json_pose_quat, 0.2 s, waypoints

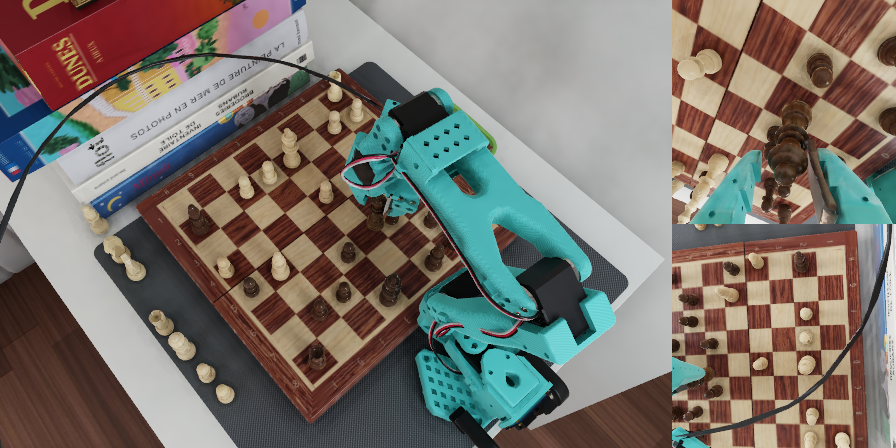R 137 -19 90, 17 -1 -99, -84 -53 -14, 13. Camera -26 180 559, 34 -29 -89, -64 -77 1
{"arm": {"position": [0.137, -0.019, 0.090], "rotation": [0.036, -0.872, 0.483, -0.076], "gripper": 0.013}}

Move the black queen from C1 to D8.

{"arm": {"position": [0.124, -0.018, 0.089], "rotation": [0.034, -0.870, 0.487, -0.070], "gripper": 0.000}}
